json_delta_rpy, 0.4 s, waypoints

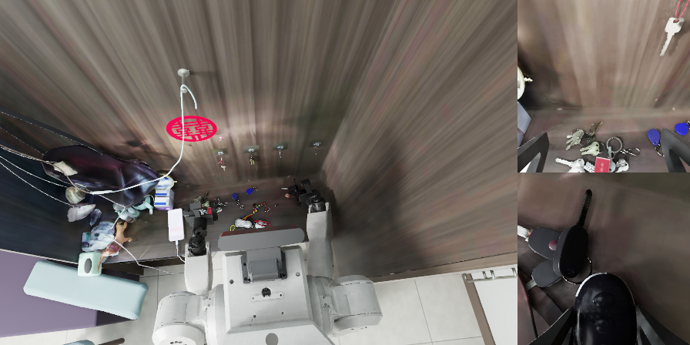R 496 -258 19, 54 13 -83, 26 -96 2, 47. L 435 233 240, 91 -3 -41, -2 -100 3, 89. Camera 35 7 1520, 38 -3 -93, -10 -99 -1

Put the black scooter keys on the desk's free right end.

{"right": {"position": {"x": -0.3, "y": -1.6, "z": -0.2}, "rotation": {"roll": -0.2, "pitch": 0.1, "yaw": -0.1}, "grip": 0.66}, "left": {"position": {"x": -0.9, "y": -3.1, "z": -4.3}, "rotation": {"roll": 0.4, "pitch": 0.4, "yaw": -2.6}, "grip": 0.71}}
